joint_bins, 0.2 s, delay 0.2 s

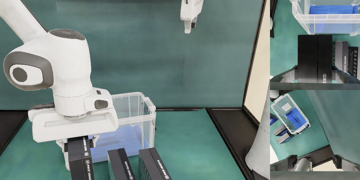R joints -14 -42 -14 -146 -10 105 33, 237 -234 411, 0 -1 -100, 92 -39 1, 78. L joints 1 -11 -31 -160 -12 149 -64, -89 103 175, -1 1 -100, 25 -97 -1, 54. Camera -594 -30 563, 91 -2 -42, -2 -100 0

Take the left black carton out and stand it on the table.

128 128 128 128 128 128 128 255 129 139 131 128 143 137 117 170
